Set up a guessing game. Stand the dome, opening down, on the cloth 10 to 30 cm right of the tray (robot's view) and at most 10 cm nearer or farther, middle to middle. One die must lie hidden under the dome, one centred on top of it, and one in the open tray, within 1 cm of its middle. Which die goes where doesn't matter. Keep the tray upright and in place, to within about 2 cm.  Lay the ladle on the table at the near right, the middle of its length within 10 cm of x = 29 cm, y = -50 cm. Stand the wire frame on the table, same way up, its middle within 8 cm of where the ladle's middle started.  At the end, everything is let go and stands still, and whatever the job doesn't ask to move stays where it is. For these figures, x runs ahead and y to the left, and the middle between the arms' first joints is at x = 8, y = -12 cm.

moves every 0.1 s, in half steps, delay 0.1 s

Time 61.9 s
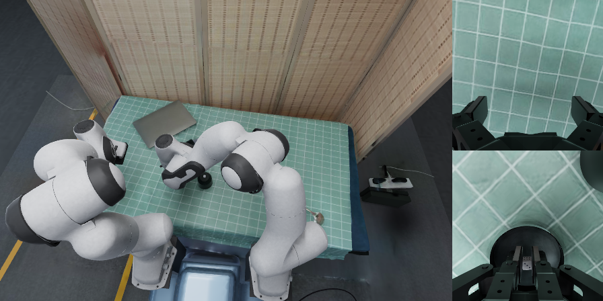C560 R448785373500600499559499419010e527648330 L386761373500600500494500400085e427624292

R501506502
hold
R499500503502500499516
R499500503502500499516
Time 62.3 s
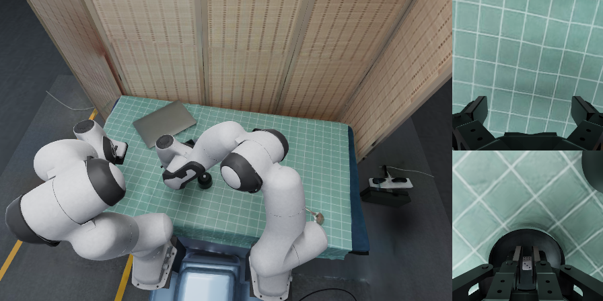C560 R449786373500600499559499419010e527649330 L386761373500600500494500400085e427624292

R501500502502500499516
R500500500502500499507
hold
hold
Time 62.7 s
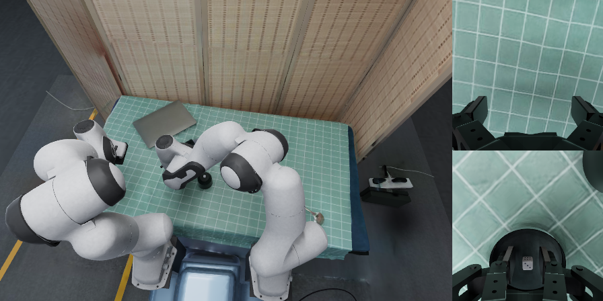C560 R448786374500600500559500420026e527649330 L386761373500600500494500400085e427624292

hold
hold
R500474500
R500448500
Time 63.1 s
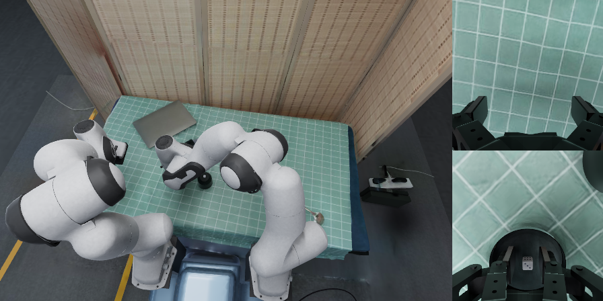C560 R448786374500600500559500419026e527648329 L386761373500600500494500400085e427624292

R503414498497500499540
R504402495497498499540
R504402495497498499540
R503406494498500501540
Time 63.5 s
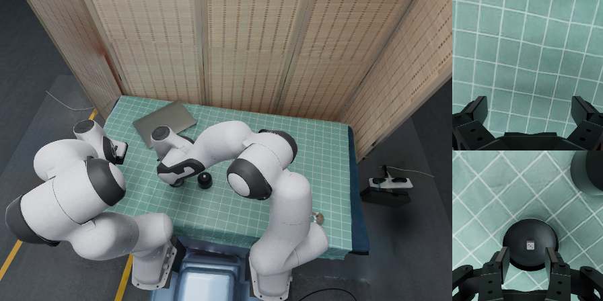C560 R448769374500600501560500420042e532641322 L386761373500600500494500400085e427624292

R503420494498500501539
R503428498497500499530
R502464496497500499522
R499490498497500499513
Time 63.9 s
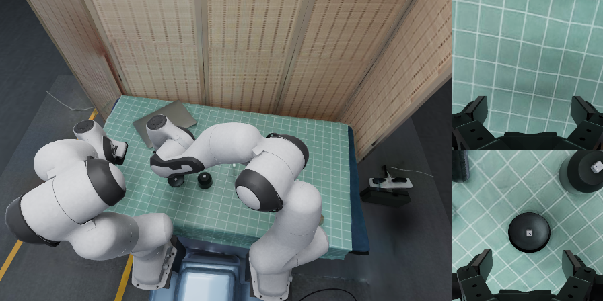C560 R448753374500600501559500420076e535635314 L386761373500600500494500400085e427624292

R501508497
R500504500
hold
hold
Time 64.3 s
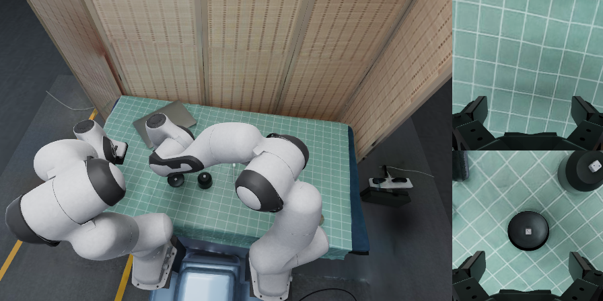C560 R448753374500600500559500420085e536635314 L386761373500600500494500400085e427624292

hold
hold
hold
hold
